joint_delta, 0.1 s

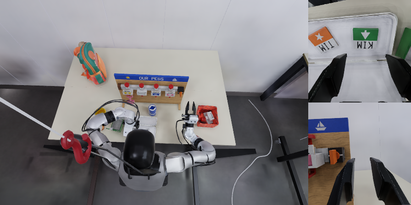R joints -36 -72 71 4 47 -69 -51, 339 -246 208, 89 -3 45, 0 -100 -5, 21. L joints -90 58 -81 -6 10 -41 -75, 234 97 62, 0 0 -100, 15 99 0, 58. Camera -107 -45 1069, 46 1 -89, 4 -100 1

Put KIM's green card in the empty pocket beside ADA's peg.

R500500500500500500500501 L514494498503521505513501
